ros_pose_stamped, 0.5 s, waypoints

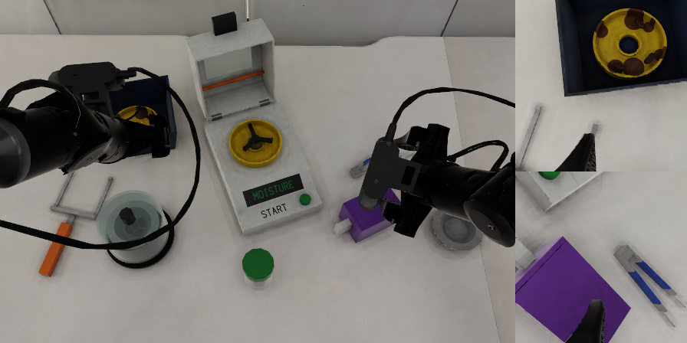R 331 -178 120, 56 24 -79, 82 -29 49, 75. L 368 205 140, 51 5 -86, 11 -99 1, 96. Camera 3 7 713, 49 1 -87, 1 -100 0
right_pose: {position: {x: 0.3308, y: -0.1780, z: 0.1196}, orientation: {x: 0.741, y: 0.589, z: 0.311, w: 0.087}}
right_gripper: {position: 0.0746}
left_pose: {position: {x: 0.3676, y: 0.2051, z: 0.1405}, orientation: {x: -0.963, y: -0.054, z: -0.263, w: 0.010}}
left_gripper: {position: 0.0964}

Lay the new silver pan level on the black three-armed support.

right_pose: {position: {x: 0.3016, y: -0.2384, z: 0.1196}, orientation: {x: 0.767, y: 0.517, z: 0.375, w: 0.067}}
right_gripper: {position: 0.0918}
left_pose: {position: {x: 0.3672, y: 0.2056, z: 0.1402}, orientation: {x: -0.963, y: -0.055, z: -0.264, w: 0.010}}
left_gripper: {position: 0.0968}
